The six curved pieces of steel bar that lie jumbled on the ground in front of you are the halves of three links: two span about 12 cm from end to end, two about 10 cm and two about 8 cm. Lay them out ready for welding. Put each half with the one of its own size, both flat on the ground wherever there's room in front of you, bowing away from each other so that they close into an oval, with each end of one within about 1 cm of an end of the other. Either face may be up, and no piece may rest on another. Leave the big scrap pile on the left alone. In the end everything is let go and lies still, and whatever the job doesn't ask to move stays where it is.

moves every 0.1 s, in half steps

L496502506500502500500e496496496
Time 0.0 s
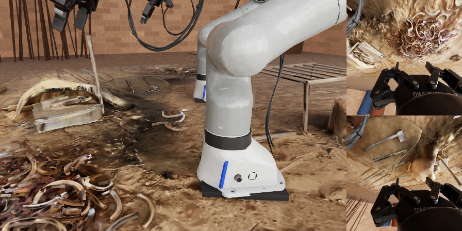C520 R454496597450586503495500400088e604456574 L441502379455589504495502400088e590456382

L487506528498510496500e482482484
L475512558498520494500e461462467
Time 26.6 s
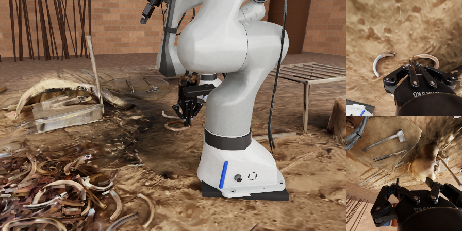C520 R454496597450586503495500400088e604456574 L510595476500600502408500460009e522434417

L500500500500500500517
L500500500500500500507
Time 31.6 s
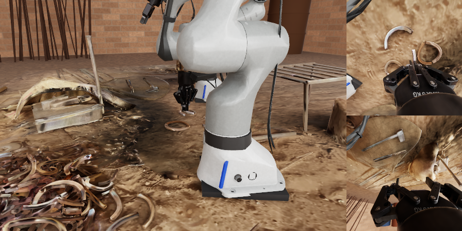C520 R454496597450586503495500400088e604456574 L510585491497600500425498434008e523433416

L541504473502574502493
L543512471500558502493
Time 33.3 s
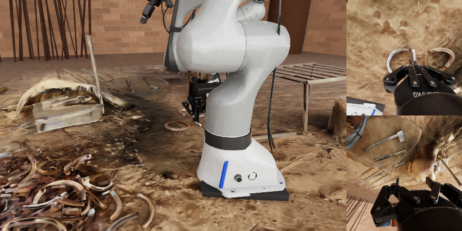C520 R454496597450586503495500400088e604456574 L520594485497600502407498463008e524436421

L506502500
hold
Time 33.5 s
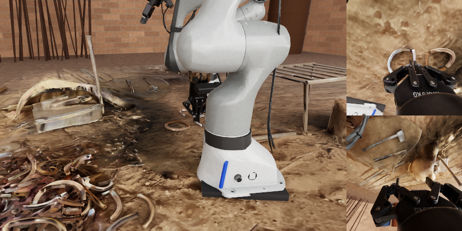C520 R454496597450586503495500400088e604456574 L521595485497600502407498463008e524436421

hold
hold
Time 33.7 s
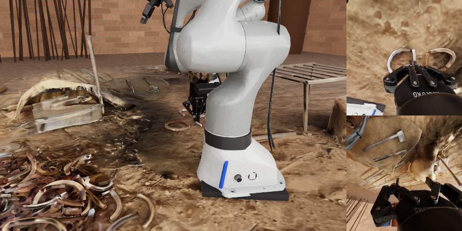C520 R454496597450586503495500400088e604456574 L521595485497600502407498463008e524436421

L500500500500500502519
L500500500500500502519
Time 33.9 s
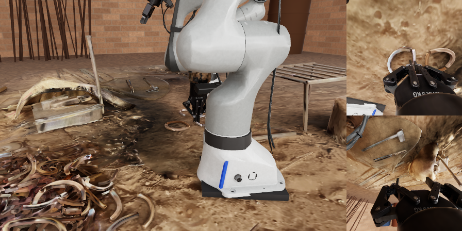C520 R454496597450586503495500400088e604456574 L521595485496600502407497463014e524436421

L500500500500500500517
L500500500500500500508
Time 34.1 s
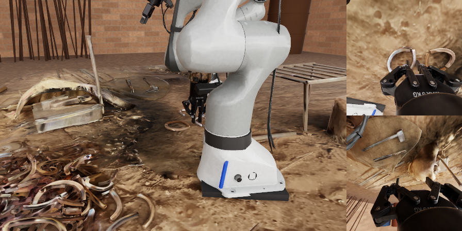C520 R454496597450586503495500400088e604456574 L521595485496600502407497463027e524436421

hold
hold
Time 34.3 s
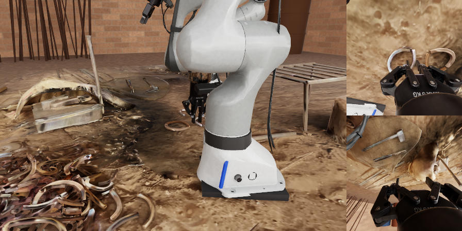C520 R454496597450586503495500400088e604456574 L521595485496600502407497463027e524436421

hold
hold
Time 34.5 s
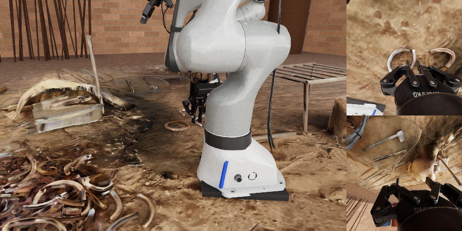C520 R454496597450586503495500400088e604456574 L521595485496600502407497463027e524436421

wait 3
L500484500
L500468500
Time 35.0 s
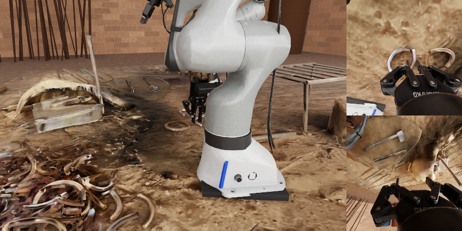C520 R454496597450586503495500400088e604456574 L521593485496600502407497463027e525435420

L484436512500492498509
L470420521498482496509
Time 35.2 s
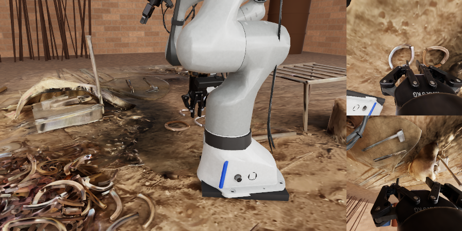C520 R454496597450586503495500400088e604456574 L519586487496600502409498459033e526433414

L451414539498474496523
L447418547496468496516
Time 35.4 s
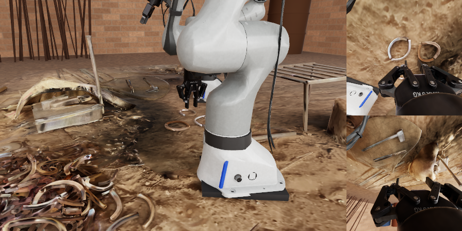C520 R454496597450586503495500400088e604456574 L513577491497600501414499449043e526431408

L445428549498468496527
L449432543498472494517
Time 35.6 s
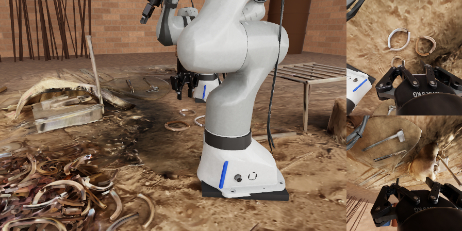C520 R454496597450586503495500400088e604456574 L507570496499600501420499439060e526430406

L467452527498482496515
L480468518498488498506
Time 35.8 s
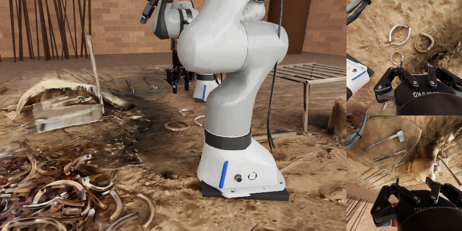C520 R454496597450586503495500400088e604456574 L504566499500600500424500435068e525430406

L494488508498494498505
hold
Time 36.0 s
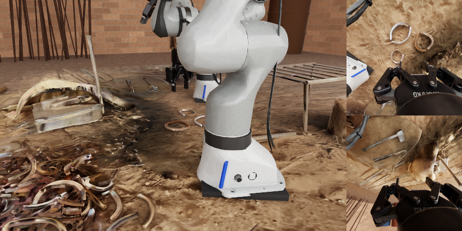C520 R454496597450586503495500400088e604456574 L503565499500600500426500433071e525430406

hold
hold
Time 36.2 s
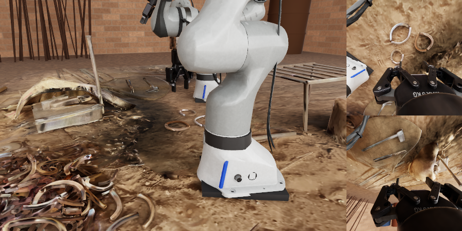C520 R454496597450586503495500400088e604456574 L503565499500600499426500433071e525430406

hold
hold
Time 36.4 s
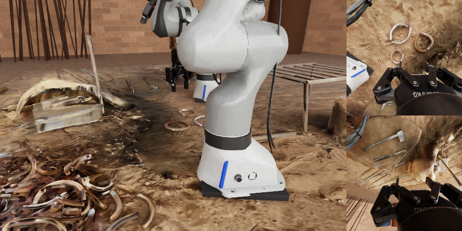C520 R454496597450586503495500400088e604456574 L503565499501600499425500433071e525430406

hold
hold
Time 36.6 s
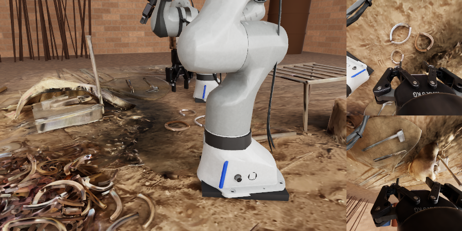C520 R454496597450586503495500400088e604456574 L504565499501600499425500433071e525430406

hold
hold
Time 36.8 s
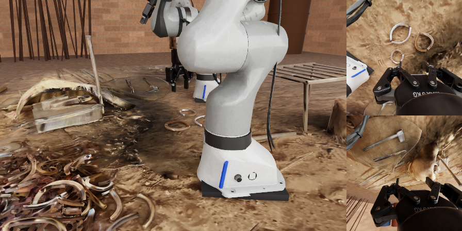C520 R454496597450586503495500400088e604456574 L504565500501600499425500433071e525430406

hold
hold
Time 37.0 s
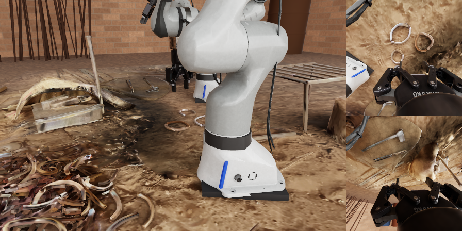C520 R454496597450586503495500400088e604456574 L504565500501600499425500433071e525430406

hold
hold
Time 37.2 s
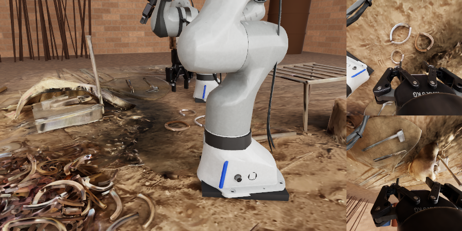C520 R454496597450586503495500400088e604456574 L504565500501600499425500433071e525430406

hold
hold
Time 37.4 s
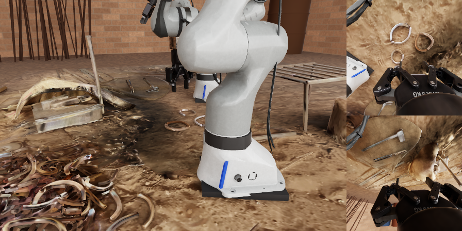C520 R454496597450586503495500400088e604456574 L504565500501600499425500433071e525430406

done
